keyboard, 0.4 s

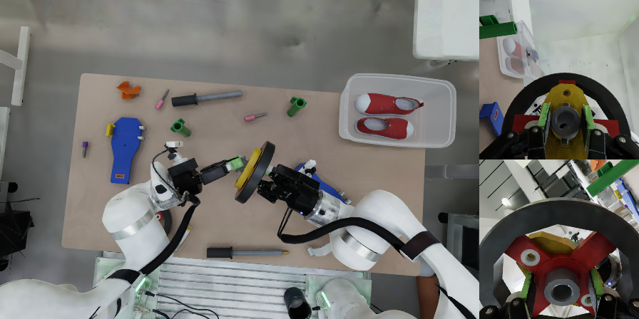R 37 611 -1, -87 -5 48, -31 82 -47, 59. L -4 608 24, 92 -10 37, -4 -98 -18, 35. Camera 819, 0 100 5, 100 0 0

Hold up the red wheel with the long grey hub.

R> x40 L> z14
